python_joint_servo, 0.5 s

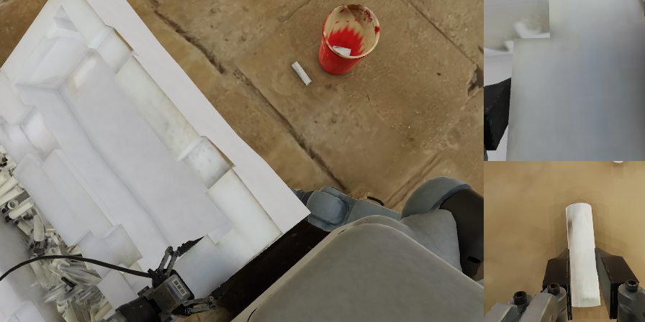R joints -93 74 13 93 -3 -23 -8, 259 -118 16, 50 28 -82, 49 -87 0, 19. L joints 101 -35 -52 -139 -33 16 68, 179 54 492, -2 -92 -40, -100 3 -2, 82. Camera 143 30 1331, 16 -14 -98, -65 -76 0
right.servo_j([-1.626, 1.297, 0.223, 1.627, -0.044, -0.394, -0.148])
right.gripper.move(0.019)
left.servo_j([1.756, -0.616, -0.905, -2.430, -0.572, 0.272, 1.181])
left.gripper.move(0.082)

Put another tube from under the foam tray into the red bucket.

right.servo_j([-1.756, 1.203, 0.306, 1.844, 0.005, -0.468, -0.184])
right.gripper.move(0.000)
left.gripper.move(0.071)
